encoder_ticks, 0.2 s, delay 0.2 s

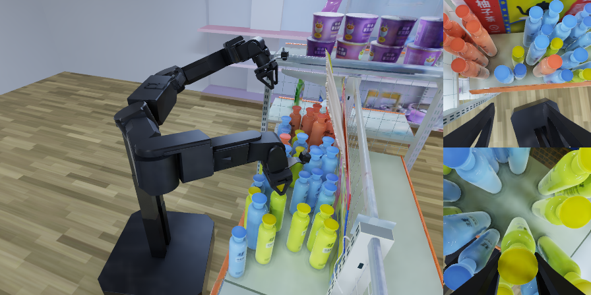R joints -110 58 110 -93 -101 -15 72, 606 -340 204, 25 7 -97, 30 -95 1, 38. L joints 109 -32 -79 105 87 57 -88, 587 103 375, 49 -16 -85, -31 -95 1, 57. Torso joints 40. Base. Camera 498 -962 770, -10 82 -56, 99 12 0
793,2712,3305,989,901,1877,2864,38,3288,1686,1154,3242,3041,2693,1052,57,40,0,0,2048

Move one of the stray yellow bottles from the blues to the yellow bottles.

797,2714,3335,991,898,1885,2834,0,3288,1686,1154,3242,3041,2693,1052,59,40,0,0,2048
